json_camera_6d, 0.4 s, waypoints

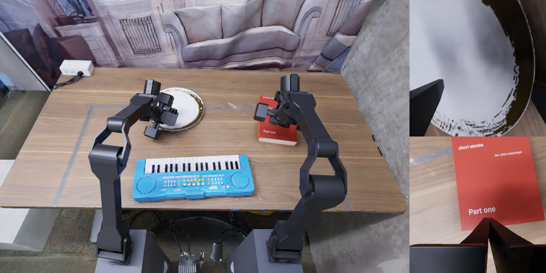R 273 -56 880, 8 14 99, 96 25 -11, 0. L -172 -73 998, 16 13 98, -35 94 -7, 84. Camera 822, 3 -56 -83
{"right": {"position": [0.273, -0.056, 0.880], "rotation": [0.266, -0.957, 0.117, 0.961, 0.253, -0.114], "gripper": 0.000}, "left": {"position": [-0.172, -0.073, 0.998], "rotation": [0.924, 0.326, -0.198, -0.346, 0.936, -0.072], "gripper": 0.084}}

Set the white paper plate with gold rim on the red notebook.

{"right": {"position": [0.273, -0.056, 0.880], "rotation": [0.267, -0.957, 0.117, 0.960, 0.254, -0.114], "gripper": 0.001}, "left": {"position": [-0.169, -0.078, 0.997], "rotation": [0.922, 0.334, -0.198, -0.352, 0.934, -0.065], "gripper": 0.086}}
